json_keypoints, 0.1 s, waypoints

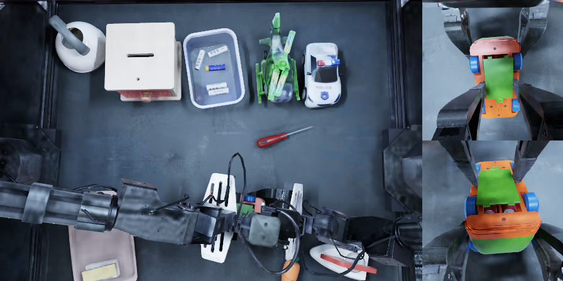R -92 -71 45, 13 82 -55, 99 -16 0, 60. L -89 -35 96, -3 -37 -93, -99 12 -2, 35. Camera -11 -10 749, 11 4 -99, 1 -100 -4
{"right": {"points": [-107.4, -169.6, 111.6, -131.2, -64.5, 45.4, -52.5, -77.0, 45.3]}, "left": {"points": [-85.3, 10.0, 207.3, -116.0, -31.1, 95.5, -61.8, -38.0, 96.4]}}

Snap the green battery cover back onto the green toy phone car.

{"right": {"points": [-107.2, -169.6, 111.6, -111.0, -67.7, 45.4, -72.7, -73.7, 45.3]}, "left": {"points": [-86.2, 8.3, 202.5, -114.1, -33.2, 90.8, -65.8, -39.3, 91.5]}}
